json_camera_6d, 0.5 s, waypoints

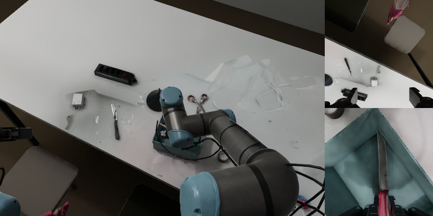R 54 113 1192, 8 48 87, -82 53 -22, 18. L -409 72 775, -1 8 100, -100 4 -2, 88. Camera 1105, 0 -54 -84
{"right": {"position": [0.054, 0.113, 1.192], "rotation": [0.569, 0.696, -0.438, -0.819, 0.530, -0.221], "gripper": 0.018}, "left": {"position": [-0.409, 0.072, 0.775], "rotation": [0.046, 0.996, -0.079, -0.999, 0.045, -0.015], "gripper": 0.088}}

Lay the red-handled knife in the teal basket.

{"right": {"position": [0.055, 0.124, 1.211], "rotation": [0.576, 0.689, -0.441, -0.813, 0.539, -0.220], "gripper": 0.030}, "left": {"position": [-0.409, 0.072, 0.775], "rotation": [0.046, 0.996, -0.079, -0.999, 0.044, -0.015], "gripper": 0.088}}
